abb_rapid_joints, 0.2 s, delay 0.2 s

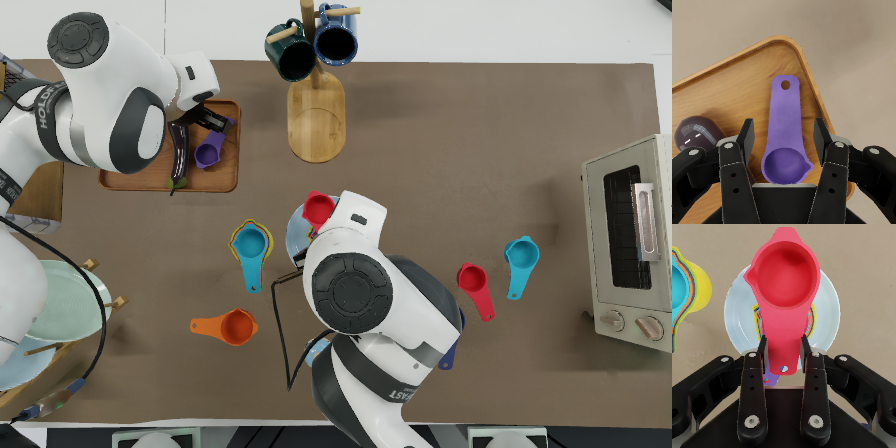R joints 17 13 24 -112 -15 134 29, 499 1 124, 19 7 -98, 37 -93 0, 34. L joints -11 38 -7 -78 2 126 12, 752 254 67, 13 -6 -99, -43 -90 0, 54. Camera 461 -5 753, 11 0 -99, 0 -100 0
T_ROB_R: MoveAbsJ [17.1,13.5,23.8,-111.6,-14.9,134.1,29.1], vmax, fine, tool0;
T_ROB_R: g_MoveTo 34.4;
T_ROB_L: MoveAbsJ [-10.8,37.9,-6.9,-78.2,2.4,126.0,11.9], vmax, fine, tool0;
T_ROB_L: g_MoveTo 54.1;

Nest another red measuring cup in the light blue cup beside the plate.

T_ROB_R: MoveAbsJ [25.5,21.6,23.5,-99.7,-19.2,126.5,44.5], vmax, fine, tool0;
T_ROB_R: g_MoveTo 0.0;
T_ROB_L: g_MoveTo 53.5;
